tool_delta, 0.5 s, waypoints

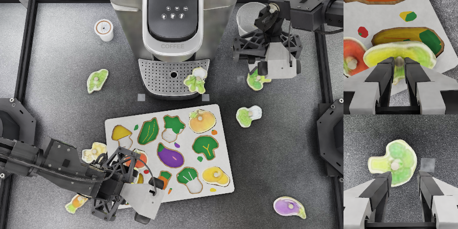R 210 737 305, 1 97 -26, -100 0 -5, 28. L -114 757 27, 16 99 1, -37 7 -93, 10. Camera 792, -1 97 25, 100 1 0

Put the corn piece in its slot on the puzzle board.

R500495503501501501501 L505500496500502501490
